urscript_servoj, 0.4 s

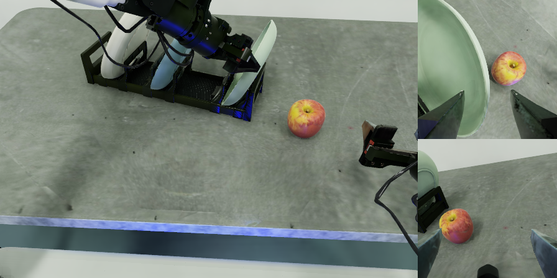R joints 7 0 0 -12 0 11, 237 -271 128, 96 13 -25, 8 -98 -20, 88. L joints -37 104 76 -14 21 7, 367 -45 157, 32 -71 -63, -82 -54 19, 45. Camera -150 2 474, 71 2 -70, 5 -100 2
servoj([0.1293, 0.0055, -0.0008, -0.2077, -0.0082, 0.2002]) # right
rq_move(0) # right
servoj([-0.6401, 1.8237, 1.3320, -0.2477, 0.3739, 0.1147]) # left
rq_move(125) # left

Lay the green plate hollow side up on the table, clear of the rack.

servoj([-0.6563, 1.8676, 1.3520, -0.2166, 0.3596, 0.1008]) # left
rq_move(124) # left
